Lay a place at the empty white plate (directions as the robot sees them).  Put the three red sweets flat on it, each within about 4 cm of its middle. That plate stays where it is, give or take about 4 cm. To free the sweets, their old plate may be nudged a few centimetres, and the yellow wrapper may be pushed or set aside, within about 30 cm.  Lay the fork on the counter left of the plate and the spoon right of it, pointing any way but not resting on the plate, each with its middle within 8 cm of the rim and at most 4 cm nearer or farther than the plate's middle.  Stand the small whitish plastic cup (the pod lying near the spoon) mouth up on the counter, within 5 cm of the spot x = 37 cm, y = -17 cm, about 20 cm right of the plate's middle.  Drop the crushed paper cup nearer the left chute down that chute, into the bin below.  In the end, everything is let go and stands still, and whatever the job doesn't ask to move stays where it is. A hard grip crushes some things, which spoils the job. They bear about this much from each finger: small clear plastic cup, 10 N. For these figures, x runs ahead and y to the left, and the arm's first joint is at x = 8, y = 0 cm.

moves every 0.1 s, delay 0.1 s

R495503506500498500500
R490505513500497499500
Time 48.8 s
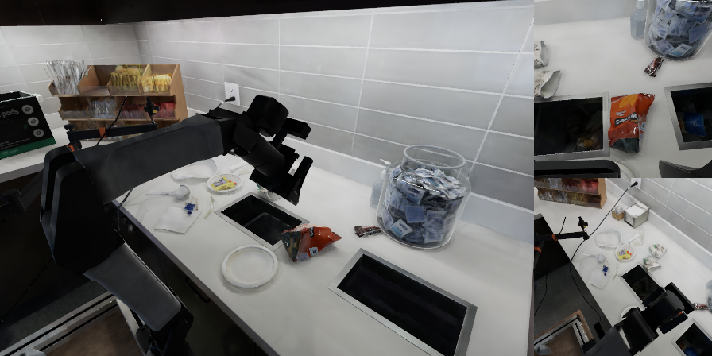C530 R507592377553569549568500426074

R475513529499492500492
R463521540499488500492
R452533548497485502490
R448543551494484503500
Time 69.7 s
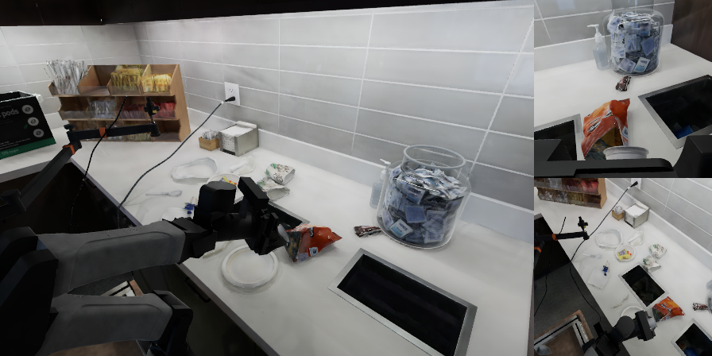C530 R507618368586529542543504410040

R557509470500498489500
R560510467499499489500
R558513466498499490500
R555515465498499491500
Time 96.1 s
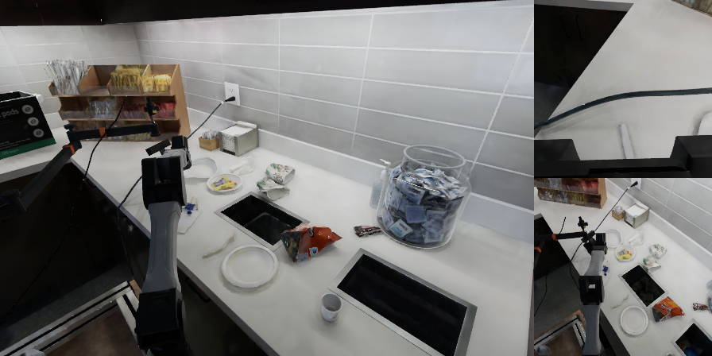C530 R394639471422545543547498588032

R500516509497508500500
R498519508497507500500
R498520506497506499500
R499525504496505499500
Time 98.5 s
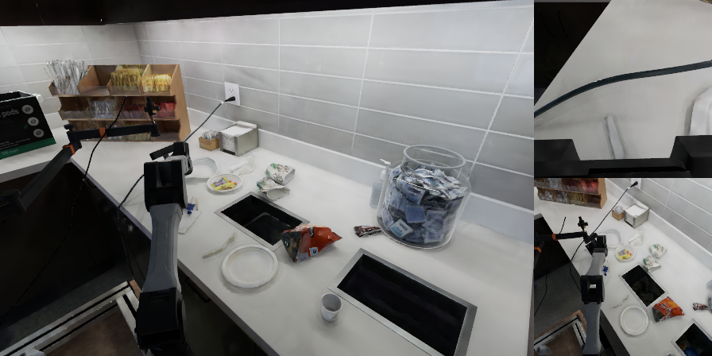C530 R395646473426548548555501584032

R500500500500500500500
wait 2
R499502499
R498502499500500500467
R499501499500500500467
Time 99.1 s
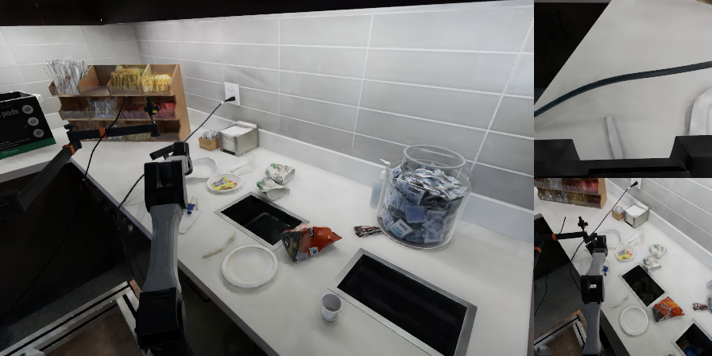C530 R395646473426547548555501584025

R500502499500500500481
R500502499499500500489
R500501499499500500489
R500501499499500500489
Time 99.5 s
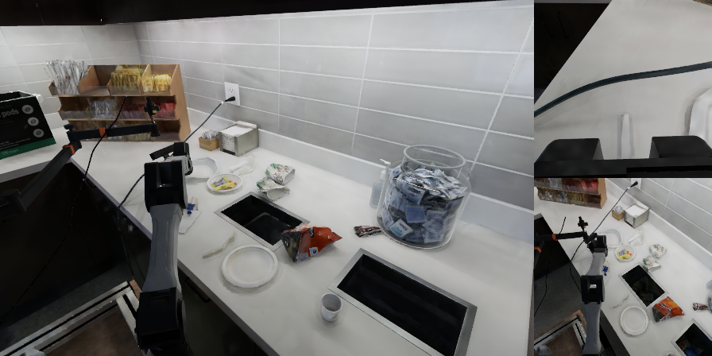C530 R395646474426547548555501584011

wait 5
R500488500502500500490
R500474502504500501490
R511463506506502501490
R522451510508504501490
R537449513508507501490
R553448518509510501490
R555448518509510501490
R549450516510510501490
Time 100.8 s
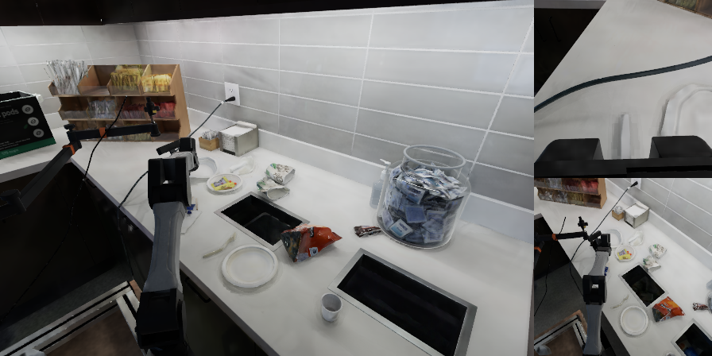C530 R404640476429545553559499580011

R539449508511510501490
R533445503512511501490
R527445495512512501490
R527445492514514501490
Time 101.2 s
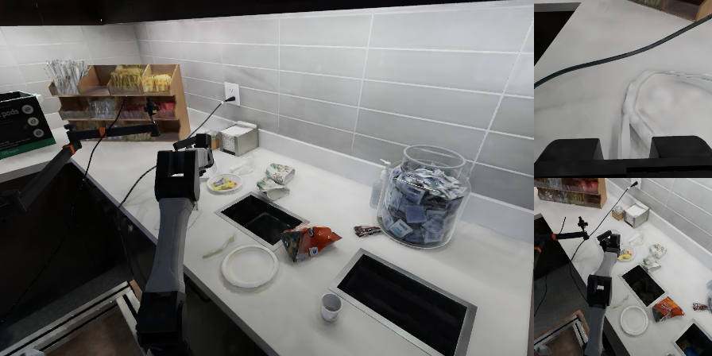C530 R419636476435546561568499573011

R528449485513516501490
R531453482512518501490
R534455478512520501490
R535457474512521501490
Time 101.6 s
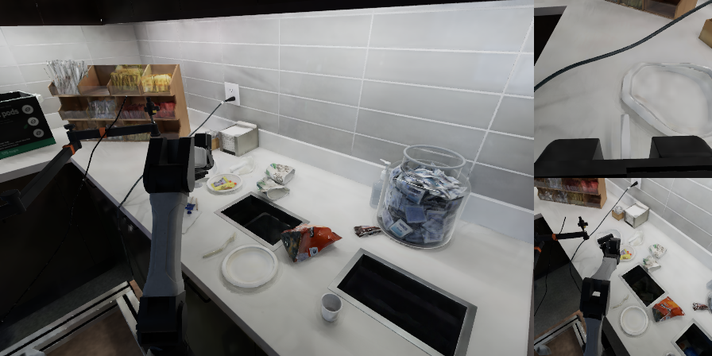C530 R425632465444546569578499563011

R537457467512524501490
R540456464512526501490
R545457456511529501490
R549459451510531501490
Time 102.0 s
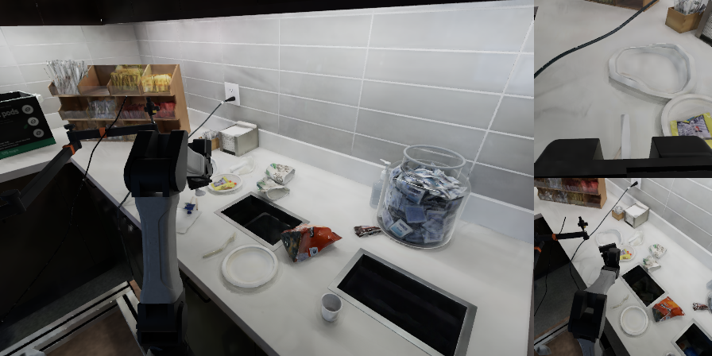C530 R434630448460548579589499545011

R552464445509532501490
R553469441507533501490
R553474438506533501490
R552478436505533501490
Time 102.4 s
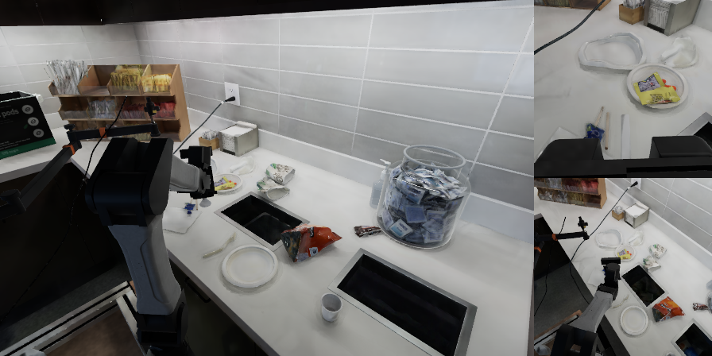C530 R447624426485547587599499517011

R551483434503532501490
R550490431500530502490
R550499430498527501490
R550507429497525501490
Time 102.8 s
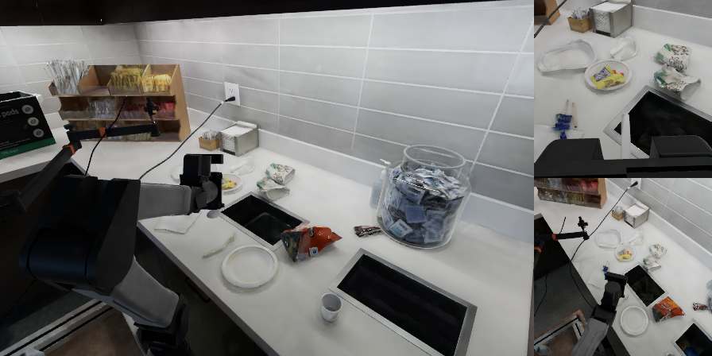C530 R464618403516542589598499483011

R551514431496521500490
R550518434496518500490
R548519439496515500490
R543519445497510499490
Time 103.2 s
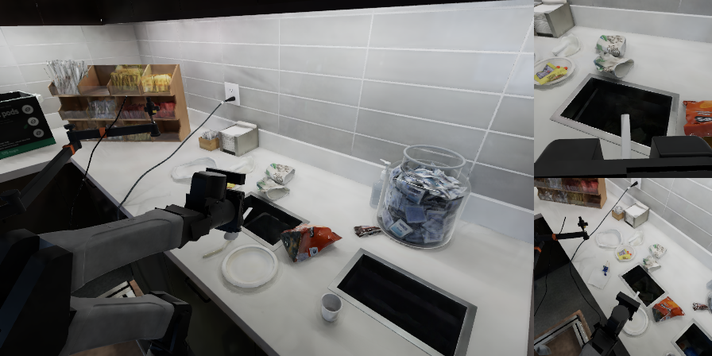C530 R481620385539542582590499457011

R538516450498507498490
R536512454499505497490
R536508456501504496490
R538506458502504495490
